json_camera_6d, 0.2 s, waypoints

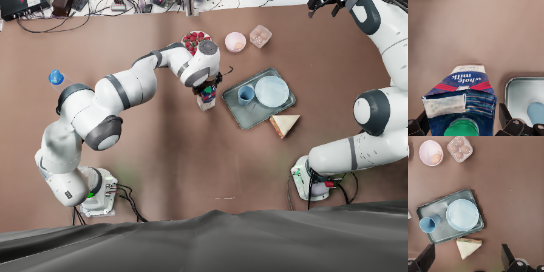R 445 -457 975, -5 34 94, 99 -11 9, 88. L 16 -220 1245, 1 27 96, 87 -47 12, 85. Camera 1304, -1 -26 -97
{"right": {"position": [0.445, -0.457, 0.975], "rotation": [-0.137, -0.933, 0.334, 0.989, -0.113, 0.091], "gripper": 0.088}, "left": {"position": [0.016, -0.220, 1.245], "rotation": [-0.487, -0.841, 0.234, 0.873, -0.471, 0.124], "gripper": 0.085}}

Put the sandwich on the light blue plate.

{"right": {"position": [0.447, -0.429, 1.001], "rotation": [-0.053, -0.927, 0.370, 0.996, -0.021, 0.088], "gripper": 0.088}, "left": {"position": [0.014, -0.229, 1.210], "rotation": [-0.499, -0.835, 0.233, 0.867, -0.481, 0.131], "gripper": 0.045}}
